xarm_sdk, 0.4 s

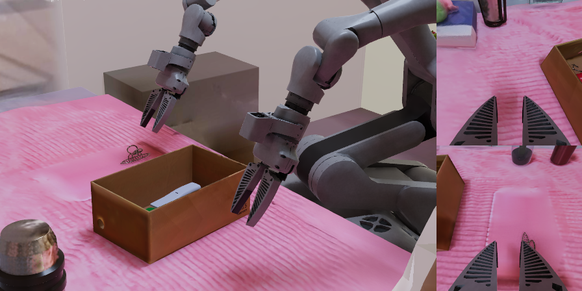R 665 -74 125, 51 23 -83, 41 -91 0, 48. L 595 559 151, 48 10 -87, 21 -98 0, 53. Camera 1016 1764 833, -27 -88 -38, -96 29 0
right.set_servo_cartesian([665.2, -73.8, 124.8, -180.0, -33.8, 24.2])
right.set_gripper_position(338)
left.set_servo_cartesian([595.0, 558.8, 151.0, 179.7, -29.0, 12.0])
left.set_gripper_position(375)

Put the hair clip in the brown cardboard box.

right.set_servo_cartesian([666.9, -102.9, 104.6, -180.3, -34.3, 24.3])
right.set_gripper_position(348)
left.set_servo_cartesian([595.0, 559.0, 151.0, 179.8, -29.1, 12.0])
left.set_gripper_position(380)
